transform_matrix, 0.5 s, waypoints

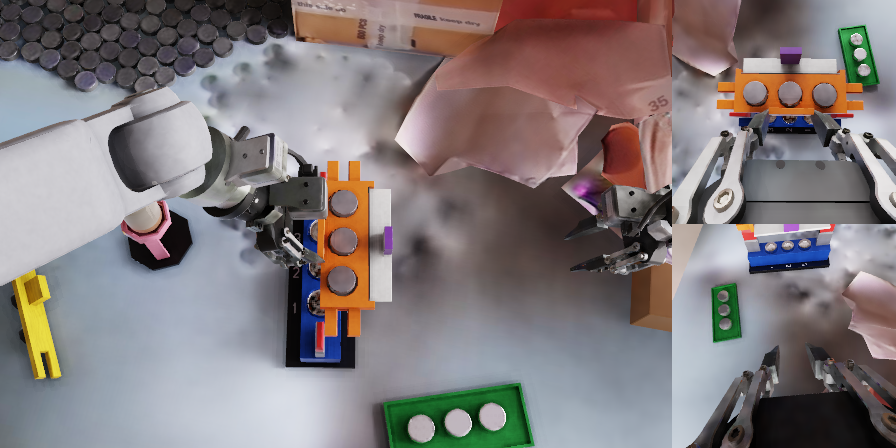R 329 -309 138, 7 49 -87, 99 -14 0, 41. L 408 6 151, -10 -48 -87, -98 22 0, 56. Camera 118 44 1002, 34 -7 -94, -20 -98 0
right matrix: 0.123 0.990 0.075 0.329 0.857 -0.144 0.495 -0.309 0.500 0.003 -0.866 0.138; gripper: 0.041
left matrix: -0.192 -0.976 -0.103 0.408 -0.849 0.218 -0.481 0.006 0.492 -0.005 -0.871 0.151; gripper: 0.056

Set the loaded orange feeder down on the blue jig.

right matrix: 0.123 0.989 0.076 0.329 0.857 -0.144 0.494 -0.309 0.500 0.004 -0.866 0.138; gripper: 0.042
left matrix: -0.193 -0.975 -0.107 0.410 -0.847 0.220 -0.485 0.036 0.496 -0.003 -0.868 0.135; gripper: 0.015
